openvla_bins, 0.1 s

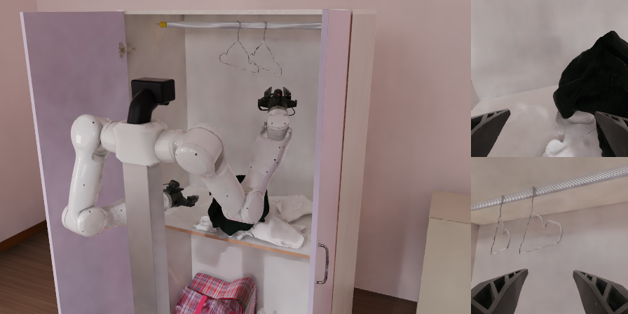R 165 -261 1830, 6 -70 71, 100 3 -5, 43. L -198 159 2012, 55 -13 82, 81 33 -49, 78. Camera 944, 0 -96 -29

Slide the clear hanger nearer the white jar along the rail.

129 123 127 130 128 127 140 128 128 128 128 128 128 255
